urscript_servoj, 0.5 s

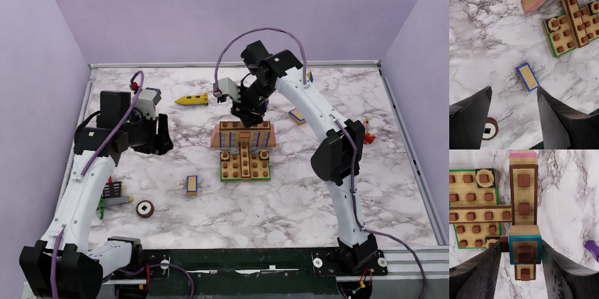R joints 31 132 136 -79 -25 -57, 393 -21 154, 0 48 -88, 100 1 1, 42. L joints -8 66 65 -47 21 2, 279 211 209, 57 -44 -70, -37 -89 26, 49. Camera -166 52 944, 50 -1 -87, -1 -100 0
servoj([0.5384, 2.2965, 2.3823, -1.3746, -0.4284, -0.9886]) # right
rq_move(130) # right
servoj([-0.1389, 1.1495, 1.1349, -0.8250, 0.3713, 0.0284]) # left
rq_move(110) # left

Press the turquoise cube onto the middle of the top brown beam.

servoj([0.5376, 2.3227, 2.3405, -1.3591, -0.4208, -0.9872]) # right
rq_move(255) # right
rq_move(108) # left
